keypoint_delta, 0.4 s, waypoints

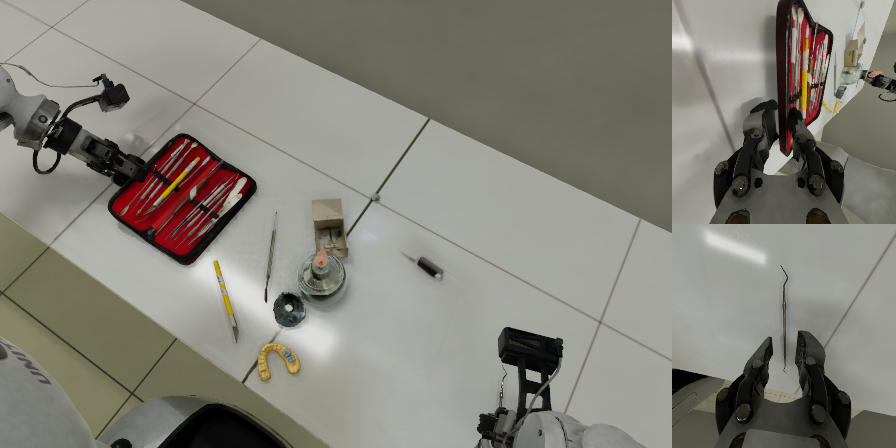R 231 701 63, 7 96 26, 97 0 -25, 32. L -346 695 468, 72 68 -14, 59 -71 -39, 13. Camera 733, 0 88 47, 100 0 0

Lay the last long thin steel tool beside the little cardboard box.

R501523502509501497490501502 L500500500498503502503497498
